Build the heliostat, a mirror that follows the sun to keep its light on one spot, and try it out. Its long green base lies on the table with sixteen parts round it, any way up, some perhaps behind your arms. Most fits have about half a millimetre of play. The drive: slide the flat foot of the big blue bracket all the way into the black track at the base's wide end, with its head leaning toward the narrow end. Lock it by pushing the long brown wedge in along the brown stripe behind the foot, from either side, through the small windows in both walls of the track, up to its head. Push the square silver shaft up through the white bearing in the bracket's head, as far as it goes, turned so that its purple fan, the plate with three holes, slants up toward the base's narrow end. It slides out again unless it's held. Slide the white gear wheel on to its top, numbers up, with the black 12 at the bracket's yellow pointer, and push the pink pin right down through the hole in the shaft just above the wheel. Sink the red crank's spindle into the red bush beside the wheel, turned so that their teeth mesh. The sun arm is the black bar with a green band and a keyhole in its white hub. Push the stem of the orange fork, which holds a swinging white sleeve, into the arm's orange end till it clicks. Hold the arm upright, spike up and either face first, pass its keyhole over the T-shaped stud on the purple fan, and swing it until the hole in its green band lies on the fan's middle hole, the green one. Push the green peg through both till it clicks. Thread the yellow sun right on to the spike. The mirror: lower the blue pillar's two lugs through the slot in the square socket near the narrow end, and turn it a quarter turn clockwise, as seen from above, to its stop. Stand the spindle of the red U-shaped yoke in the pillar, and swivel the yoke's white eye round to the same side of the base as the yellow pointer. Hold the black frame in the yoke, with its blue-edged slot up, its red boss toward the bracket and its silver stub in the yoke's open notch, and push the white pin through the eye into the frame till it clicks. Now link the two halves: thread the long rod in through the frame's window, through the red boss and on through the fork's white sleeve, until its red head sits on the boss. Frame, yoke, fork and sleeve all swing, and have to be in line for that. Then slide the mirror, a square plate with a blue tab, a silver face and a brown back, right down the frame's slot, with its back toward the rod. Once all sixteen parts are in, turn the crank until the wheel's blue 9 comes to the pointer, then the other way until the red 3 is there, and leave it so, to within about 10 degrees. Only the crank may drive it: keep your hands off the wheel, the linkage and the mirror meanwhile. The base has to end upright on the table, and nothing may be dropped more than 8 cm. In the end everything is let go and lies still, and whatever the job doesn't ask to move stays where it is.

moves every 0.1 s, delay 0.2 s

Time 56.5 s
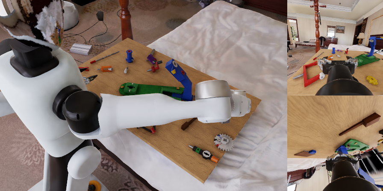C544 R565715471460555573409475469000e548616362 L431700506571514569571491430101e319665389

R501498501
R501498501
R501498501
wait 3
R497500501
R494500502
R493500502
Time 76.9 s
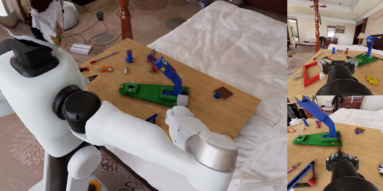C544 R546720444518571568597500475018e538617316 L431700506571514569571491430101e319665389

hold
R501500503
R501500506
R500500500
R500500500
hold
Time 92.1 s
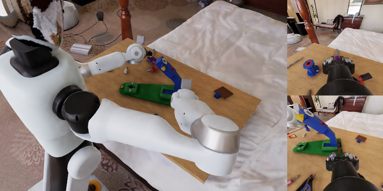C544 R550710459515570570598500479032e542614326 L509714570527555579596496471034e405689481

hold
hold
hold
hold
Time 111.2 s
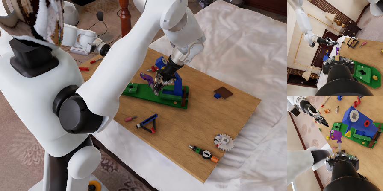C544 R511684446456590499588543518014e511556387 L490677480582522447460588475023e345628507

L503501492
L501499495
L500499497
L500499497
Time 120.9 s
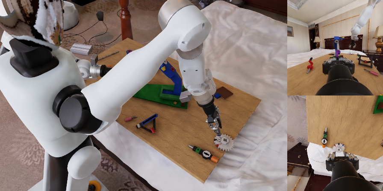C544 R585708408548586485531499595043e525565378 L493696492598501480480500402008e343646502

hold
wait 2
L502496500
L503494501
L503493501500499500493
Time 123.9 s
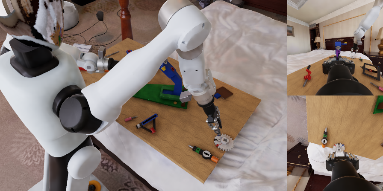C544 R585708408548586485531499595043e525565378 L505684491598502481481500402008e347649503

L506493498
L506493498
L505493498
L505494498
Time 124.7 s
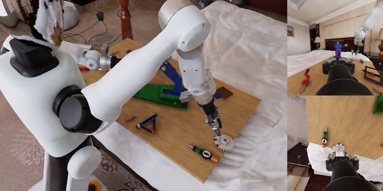C544 R585708408548586485531499595043e525565378 L509680490598501481481500402008e349650504

L505493498
L504495498
L500500500
L500500500
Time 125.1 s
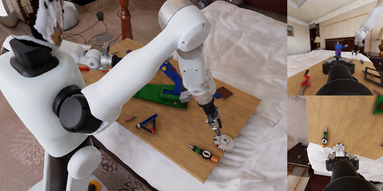C544 R585708408548586485531499595043e525565378 L510679490598502481481500402008e350650504

hold
hold
hold
hold
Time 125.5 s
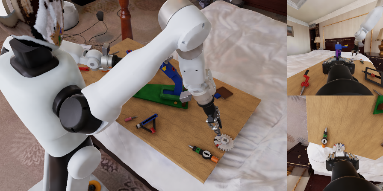C544 R585708408548586485531499595043e526566379 L510679490598502481481500402008e350650504

R507511498
R512520497
R510521495
R508517497
R507515498
R506513498
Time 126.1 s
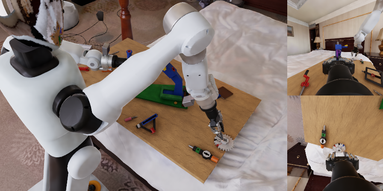C544 R589715407548586485531499595043e528571380 L510679490598502481481500402008e350650504

R504511498
R504509499
R502506499
R502505500
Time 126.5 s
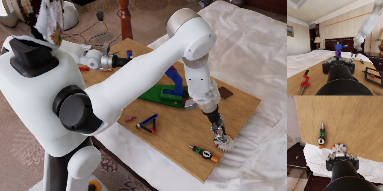C544 R591719406548586485531499595043e531574381 L510679490598502481481500402008e350650504

R502506500
R502508499
R502508499
R501505500
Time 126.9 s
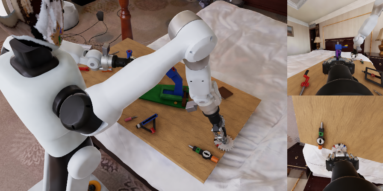C544 R593721406548586485531499595043e531576381 L510679490598502481481500402008e350650504

R500502500
hold
hold
hold
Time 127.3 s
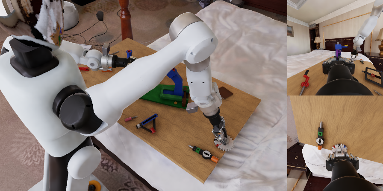C544 R593722405548586485531499595043e532577381 L510679490598502481481500402008e350650504

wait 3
R499501500501499500460
R499501500501499500460
R499500499500500500468
R500500500500500500471
R500500500500500500471
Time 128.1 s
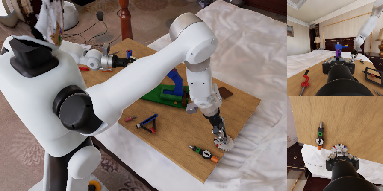C544 R593722405548586486530498595030e532576381 L510679490598502481481500402008e350650504

R500500500500500500471
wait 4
R500489501
R500477501
R496464510503495501490
R490458517505490502490
R485463523507487503490
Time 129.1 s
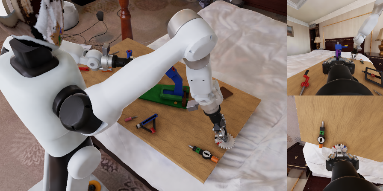C544 R592715407547587488527498596030e529571377 L510679490598502481481500402008e350650504

R482470527508485504490
R481476527508484505490
R482477527508484504490e494489468
R482478527508484504490e496492468
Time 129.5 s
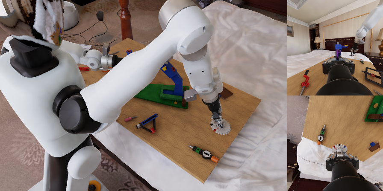C544 R585702418543590507506489599030e523561367 L510679490598502481481500402008e350650504

R480478530508484505490
R482477530508484505490
R482477529509484504490
R483476529509484504490
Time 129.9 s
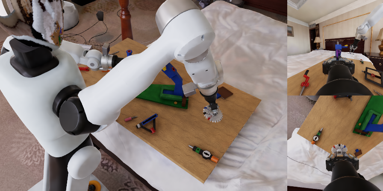C544 R577694429532591526484478596030e521558357 L510679490598502481481500402008e350650504

R482476529508484504490
R484476530509485504490
R484476530509484504490e507509481
R485476529508484504490e509512483
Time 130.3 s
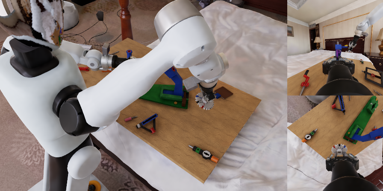C544 R568685440518589543464465587030e521558349 L510679490598502481481500402008e350650504

R485475530509485504490
R484476530509485504490
R483478529508484505490
R484477529508484505490
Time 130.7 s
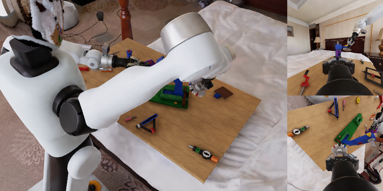C544 R562677450502584554449455573030e524562345 L510679490598502481481500402008e350650504

R486477529509485504490
R485477529509485504490
R484477529508484504490
R485477529508484504490e507506523
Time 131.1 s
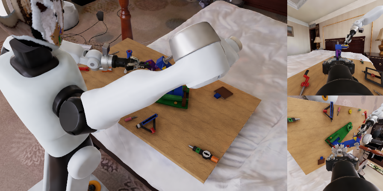C544 R552667463480576562436442551030e529567347 L510679490598502481481500402008e350650504

R485477530509485505490e504502531
R485478528508485504490
R485479527507484504490
R488488521505490502490e495496536
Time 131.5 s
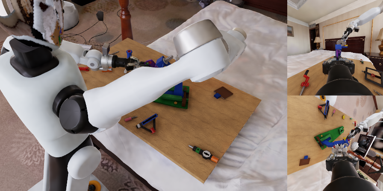C544 R544658474460566563432432527030e531569357 L510679490598502481481500402008e350650504

R495500511502496500490
R495503504501498501490
R495502505501498500490e492494517
R494499506502497500490e489490521
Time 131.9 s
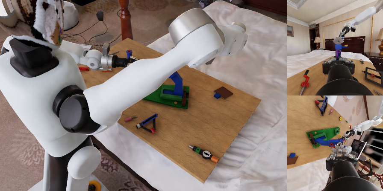C544 R540656480451562562431429517030e530568367 L510679490598502481481500402008e350650504

R496501504
R497501504501499500490
R495500504
R496500503e493496513
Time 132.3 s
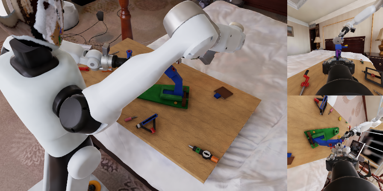C544 R537656482450561561431429514030e527566373 L510679490598502481481500402008e350650504

R498499502e493495512
hold
hold
hold
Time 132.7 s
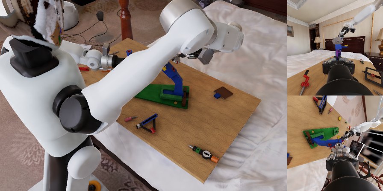C544 R536656483449561561431429513030e526565375 L510679490598502481481500402008e350650504

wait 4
R499503500501499501490
R498506500501499502490
R499508499501499502490
R498505501e494498513
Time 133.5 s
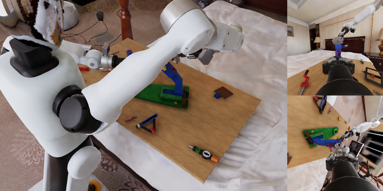C544 R536657483448559561432428512030e526566376 L510679490598502481481500402008e350650504

R497505501e490494516
R496507500
R495506500
R495506500
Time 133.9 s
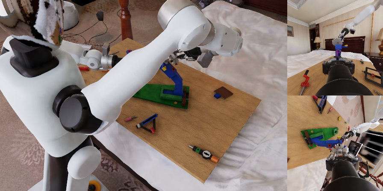C544 R535659483447558562432427510030e525566380 L510679490598502481481500402008e350650504

R495506500e494497509
R495506501e493497510
R495507500
R495506500
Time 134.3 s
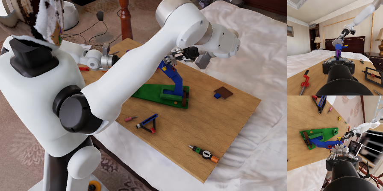C544 R533661484447558562432427510030e523565381 L510679490598502481481500402008e350650504

R494507500
R500500500
R500500500500500500490
hold
